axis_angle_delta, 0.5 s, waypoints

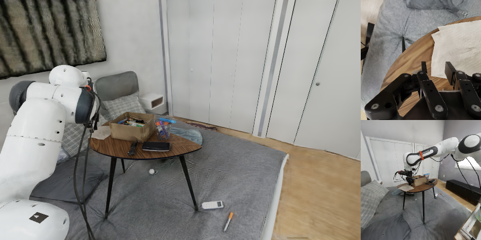R 581 424 69, -2 -2 -100, 96 28 -2, 36. Camera -89 -464 563, 83 38 -41, 41 -91 -1

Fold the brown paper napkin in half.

position: 0.2 0.1 -5.0; rotation: 0.51 -0.47 0.72 2.1; gripper: 3.5
